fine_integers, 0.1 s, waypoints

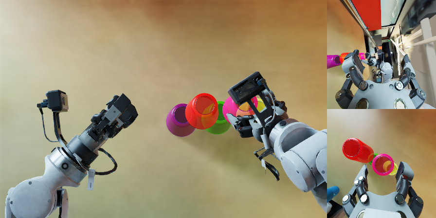R 438 -195 160, 57 33 -75, 50 -87 0, 83. L 428 49 312, 70 -71 9, -14 -1 99, 107. Camera 226 -5 1174, 21 -1 -98, -5 -100 0
43757,-19505,16027,-26792,-7168,-10179,8293,42829,4893,31207,14324,5006,7130,10688

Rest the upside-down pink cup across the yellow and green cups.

42980,-24470,21966,-27031,-6338,-10953,8380,42895,4984,31296,14295,4945,7162,10848
